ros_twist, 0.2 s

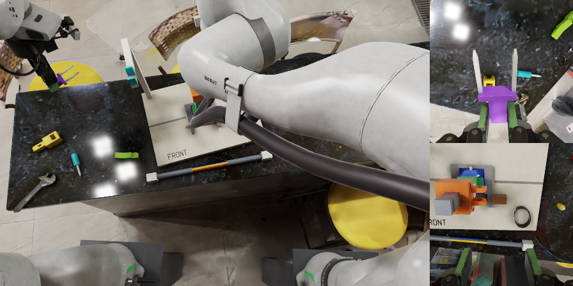R 455 0 250, -2 -3 -100, 33 -94 2, 58. L 460 452 231, -23 5 -97, -74 -66 14, 18. Camera 75 5 917, 32 2 -95, 4 -100 -1

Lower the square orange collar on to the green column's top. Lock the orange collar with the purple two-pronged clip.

right_twist: {linear: {x: -0.035, y: -0.086, z: 0.008}, angular: {x: -0.03, y: 0.01, z: 0.04}}
right_gripper: {position: 0.057}
left_twist: {linear: {x: -0.002, y: -0.085, z: 0.066}, angular: {x: -0.02, y: -0.01, z: -0.07}}
left_gripper: {position: 0.000}
